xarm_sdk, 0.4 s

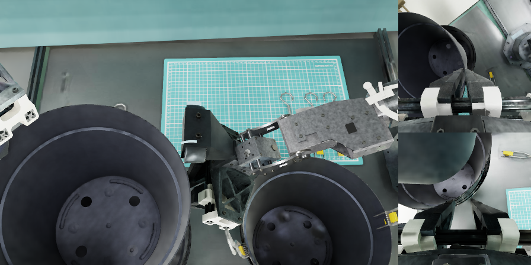R -97 42 201, -10 67 -73, 99 -3 -16, 27. L -100 249 396, -34 2 -94, 52 84 -17, 1. Camera -275 16 767, 45 1 -89, -1 -100 -2
right.set_servo_cartesian([-96.8, 42.4, 201.4, -167.5, -41.2, 80.0])
right.set_gripper_position(414)
left.set_servo_cartesian([-100.5, 249.4, 396.2, -169.8, -16.9, 145.4])
left.set_gripper_position(21)

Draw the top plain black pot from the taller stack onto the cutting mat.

right.set_servo_cartesian([-96.7, 42.3, 201.4, -167.3, -41.3, 80.0])
right.set_gripper_position(425)
left.set_servo_cartesian([-100.4, 249.8, 406.4, -169.1, -16.9, 146.0])
left.set_gripper_position(0)
